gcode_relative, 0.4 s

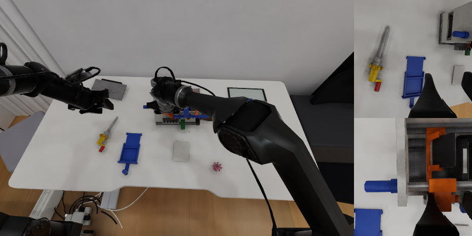R 427 48 114, 35 2 -94, 4 -100 0, 40. L 366 256 206, 28 -36 -89, 7 -92 39, 42. Camera 22 -2 684, 54 2 -84, 3 -100 0

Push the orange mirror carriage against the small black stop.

T1 G91 G1 X-0.2 Y-6.6 Z0.4 A0.0 B0.0 C0.0 S40.2
T2 G91 G1 X0.0 Y0.0 Z0.0 A0.0 B0.0 C0.0 S40.6
